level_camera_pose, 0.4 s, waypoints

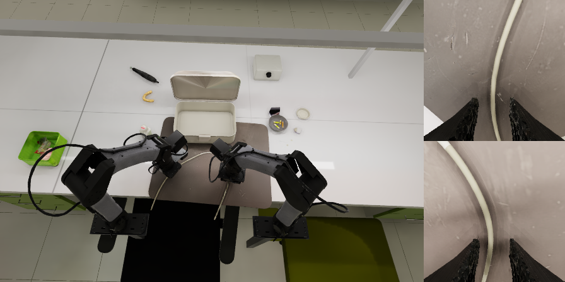R 98 949 329, 1 100 -1, 98 -1 -19, 33. L -156 941 358, 2 100 2, 80 0 -60, 34. Camera 971, 2 88 47, 100 -2 0
R525737332501600499598499481033 L461735339502600502580500440034

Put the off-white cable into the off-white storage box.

R524740333501600500598499482034 L460740338499600500580500440034
